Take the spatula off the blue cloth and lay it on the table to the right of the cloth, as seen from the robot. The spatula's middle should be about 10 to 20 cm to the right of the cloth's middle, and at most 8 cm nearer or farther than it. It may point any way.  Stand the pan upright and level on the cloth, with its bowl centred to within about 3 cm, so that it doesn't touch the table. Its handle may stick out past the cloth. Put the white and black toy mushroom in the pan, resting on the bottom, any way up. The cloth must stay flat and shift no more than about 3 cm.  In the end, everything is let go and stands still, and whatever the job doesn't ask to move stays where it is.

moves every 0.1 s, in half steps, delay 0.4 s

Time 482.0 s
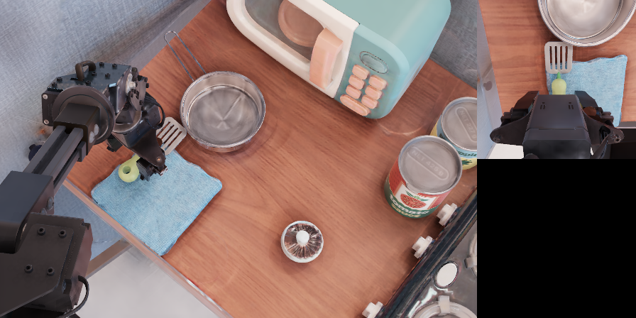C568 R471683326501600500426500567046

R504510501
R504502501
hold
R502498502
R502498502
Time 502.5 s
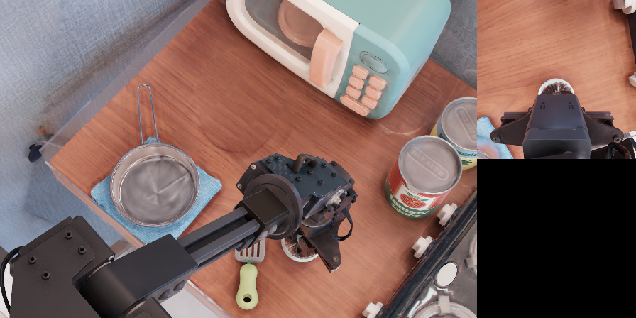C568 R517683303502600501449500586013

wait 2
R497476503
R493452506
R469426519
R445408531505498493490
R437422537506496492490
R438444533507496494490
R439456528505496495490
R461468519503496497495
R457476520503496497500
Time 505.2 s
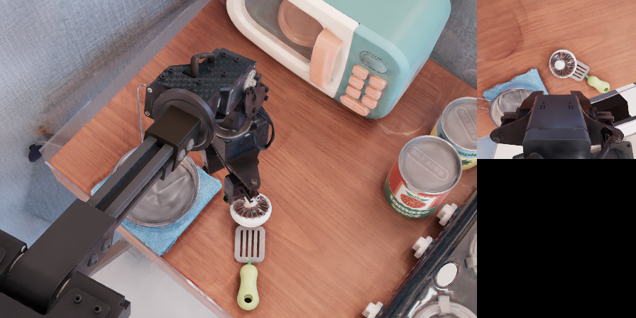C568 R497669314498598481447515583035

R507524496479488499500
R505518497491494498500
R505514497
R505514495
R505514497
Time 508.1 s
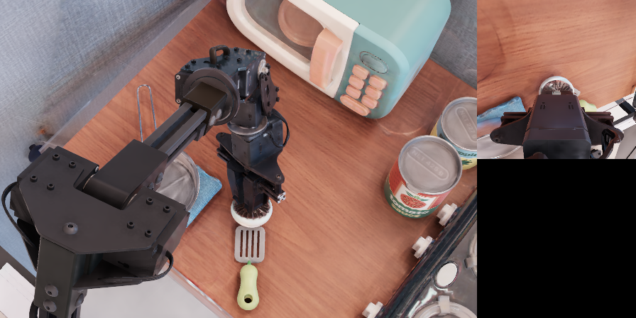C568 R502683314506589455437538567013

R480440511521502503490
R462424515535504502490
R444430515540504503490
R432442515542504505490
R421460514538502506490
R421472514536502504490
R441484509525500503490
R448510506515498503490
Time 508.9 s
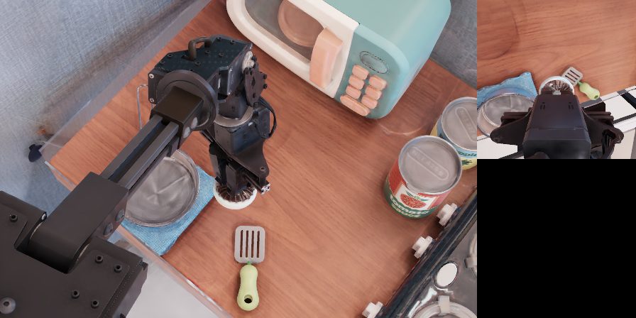C568 R498671314504596472438524575013

R450532505511500504490
R455530502505500503490
R472528502
R482530504
R486530501
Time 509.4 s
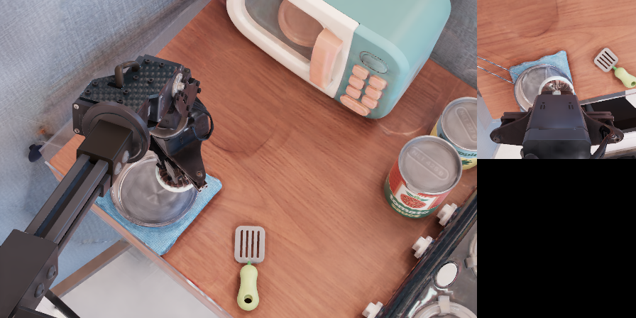C568 R482668317502600498439503579013

R487526499
R488520503
R488516503
R488514501
R488516501
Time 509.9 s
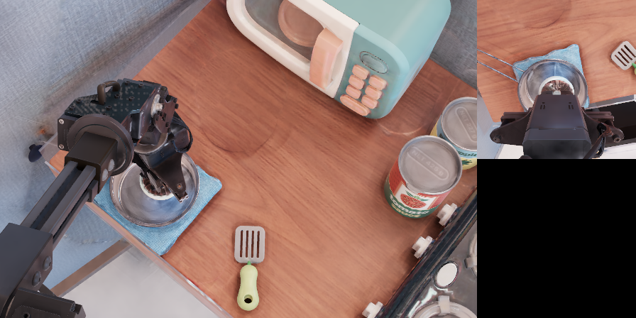C568 R478674318502600501439501579013

R490516502
R490512502
R490506500
R490504500
R490502500
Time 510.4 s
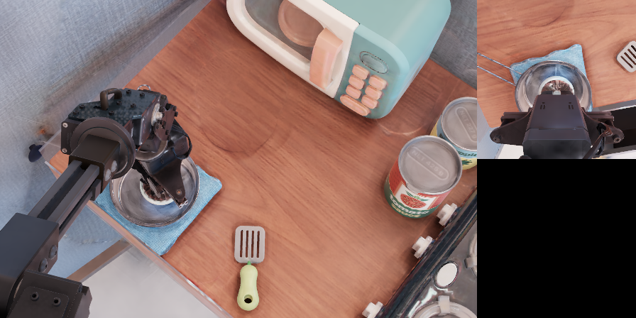C568 R478679318502600500439501579013

R490502500
R490504500
R492502500
R492502500
R494502501
R496502499
R496502499
hold
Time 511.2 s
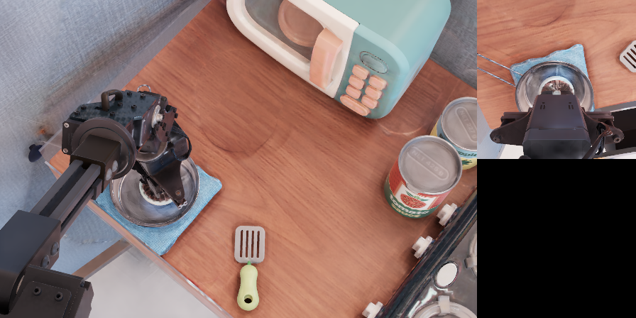C568 R478680318501600501440500580013

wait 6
R502500500500500500524
R502498500500500500524
R502474500500498500518
R507446503
R507412505
R508384508507502496500
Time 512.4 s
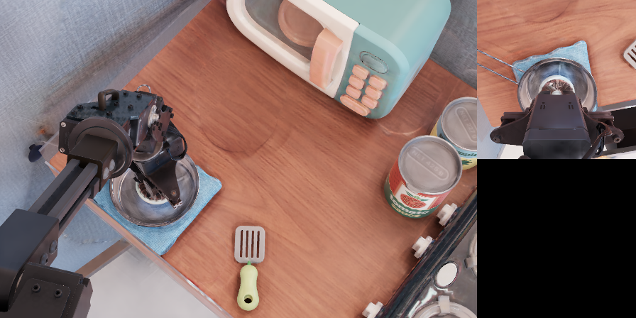C568 R476680318500600500439500579025

R509418512509500496500
R510464508509500496500
R509488502
R508488500
R507488503
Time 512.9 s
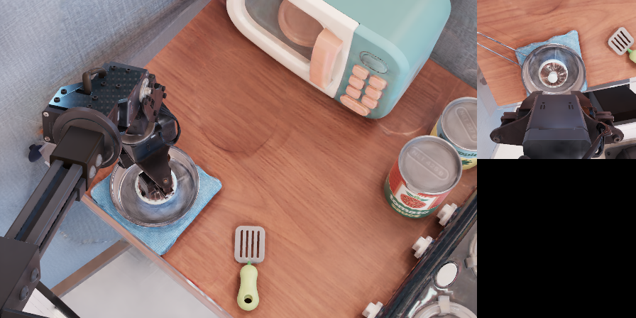C568 R475667316499600497439502579035

R507490503
R504492501
R504492501
R504496499
hold
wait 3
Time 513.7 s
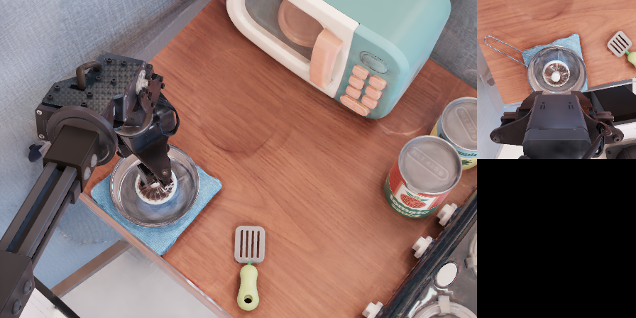C568 R475664317499600499439500579035

hold
hold
hold
hold
hold
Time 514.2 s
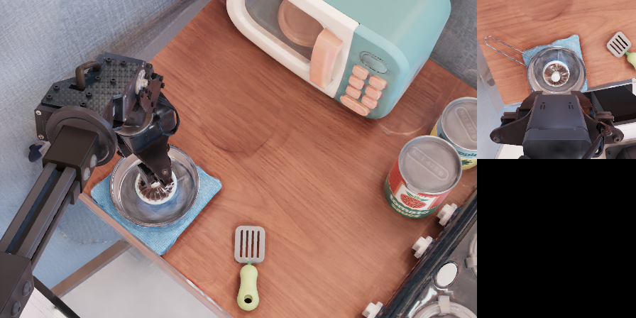C568 R476664317500600500439500579035

hold
hold
hold
hold
hold
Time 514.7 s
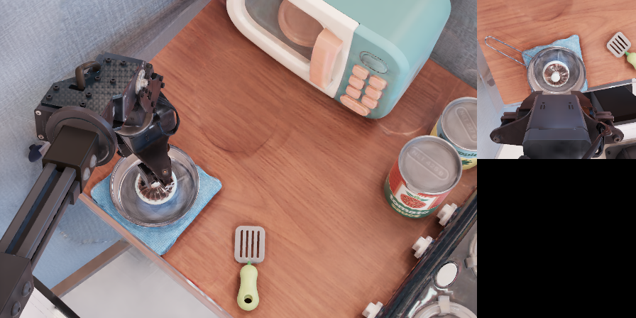C568 R476664317500600500439500579035

done
